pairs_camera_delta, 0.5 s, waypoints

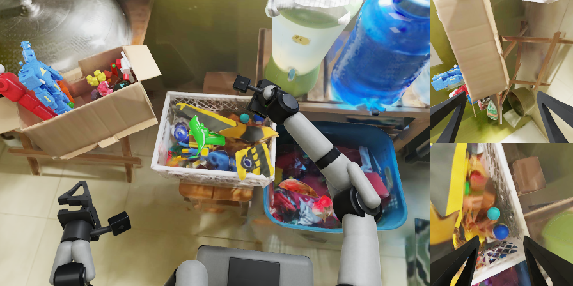R 131 -132 992, -26 4 96, 40 -91 15, 56. L -311 134 735, -15 -59 79, -1 80 60, 89. Camera 1388, -6 -41 -91

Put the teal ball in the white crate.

R: position x=+4 y=+3 z=-8 rotation rx=-1.0 ry=+0.1 rz=+0.0 grip=+3 | L: position x=+0 y=+0 z=+0 rotation rx=+0.1 ry=+0.0 rz=+0.0 grip=-1
